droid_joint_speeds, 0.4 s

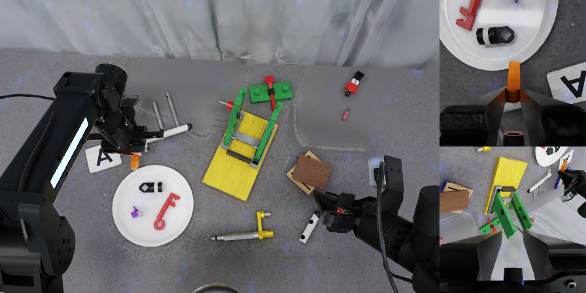R joints -3 68 43 -24 -30 20, 315 -177 232, 56 48 -68, 0 82 58, 28. L joints -5 145 120 -70 7 -2, 454 189 62, -13 -12 -98, 4 99 -13, 18. Camera 235 0 768, 31 -1 -95, -2 -100 0

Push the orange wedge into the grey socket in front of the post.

[0.11, 0.88, 0.21, 0.29, -0.86, 0.58, 0.66, -0.28, -0.10, -0.06, -0.15, 0.44, -1.47, 1.00]
